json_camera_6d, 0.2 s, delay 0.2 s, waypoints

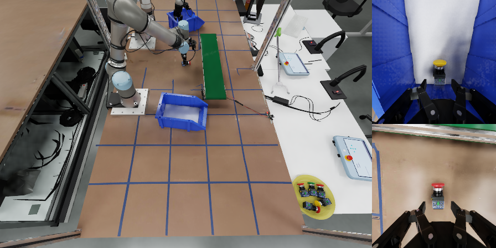R -18 -550 1418, 0 49 87, 13 87 -48, 70. L -89 -1022 1649, -15 56 81, 51 75 -42, 70. Camera 1016, 0 -49 -87
{"right": {"position": [-0.018, -0.550, 1.418], "rotation": [0.992, -0.111, 0.062, 0.127, 0.867, -0.482], "gripper": 0.070}, "left": {"position": [-0.089, -1.022, 1.649], "rotation": [0.845, -0.357, 0.399, 0.514, 0.747, -0.421], "gripper": 0.070}}

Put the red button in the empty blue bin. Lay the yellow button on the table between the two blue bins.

{"right": {"position": [-0.018, -0.541, 1.435], "rotation": [0.992, -0.108, 0.061, 0.124, 0.867, -0.483], "gripper": 0.066}, "left": {"position": [-0.091, -1.013, 1.663], "rotation": [0.844, -0.357, 0.400, 0.515, 0.748, -0.419], "gripper": 0.070}}
